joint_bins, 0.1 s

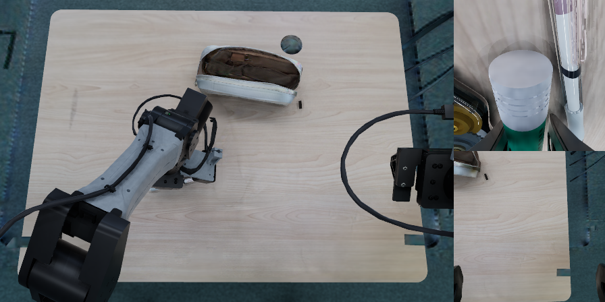R joints -14 78 99 -83 -5 -12, 279 -283 314, 47 -2 -88, -1 -100 2, 98. L joints -24 118 79 -57 -14 67, 334 124 14, 0 25 -97, -100 2 1, 28. Camera 143 2 867, 26 -1 -96, 0 -100 2

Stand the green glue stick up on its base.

128 128 128 128 128 128 255 128 128 129 127 128 128 41
